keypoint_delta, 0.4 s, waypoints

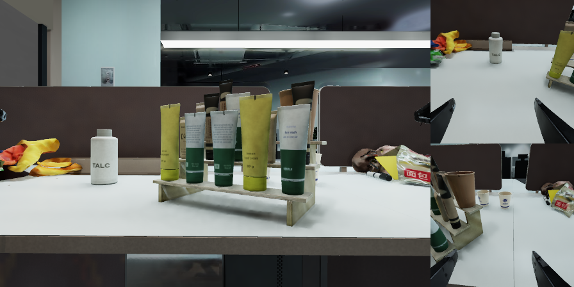R 278 -29 276, -8 12 99, 100 3 8, 88. L -300 -28 288, 3 10 99, 100 -4 -3, 88. Camera 116, 0 0 100, 100 0 0

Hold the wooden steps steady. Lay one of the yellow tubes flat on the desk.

R503501516484525476443524502 L514496521492505493549502505
